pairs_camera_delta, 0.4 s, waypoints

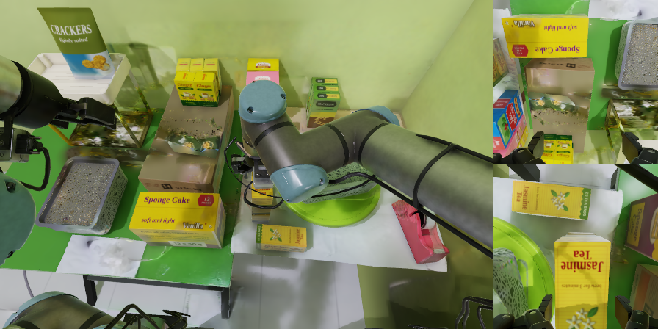R 37 26 682, 4 41 91, -100 3 3, 70. L -292 -77 478, 6 9 99, -100 -2 6, 87. Camera 771, -4 -53 -85

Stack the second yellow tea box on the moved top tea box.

R: position x=+1 y=+9 z=+13 rotation rx=+0.0 ry=+0.2 rz=+0.4 grip=-2
